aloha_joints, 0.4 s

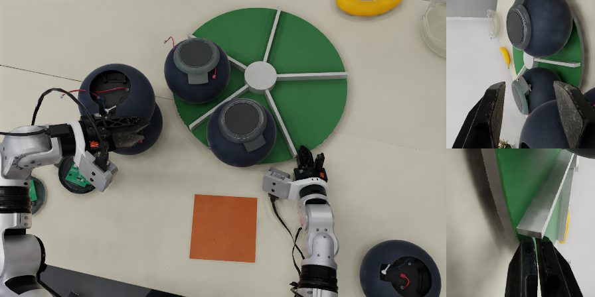R joints -40 -12 2 35 -74 -9 20, 442 -127 35, 88 22 -43, 42 8 90, 0. L joints -56 60 -16 43 5 -68 -55, 358 165 204, 49 -76 -43, -29 33 -90, 40. Camera 140 -23 842, 32 7 -95, 21 -98 0
[-0.984, 1.048, -0.284, 0.759, 0.084, -1.189, -0.967, 0.49, -0.689, -0.217, 0.029, 0.612, -1.287, -0.165, 0.341, 0.00]

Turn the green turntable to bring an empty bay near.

[-1.195, 1.108, -0.408, 0.662, 0.064, -0.618, -1.209, 0.35, -0.602, -0.055, 0.188, 0.402, -1.369, -0.150, 0.443, 0.00]
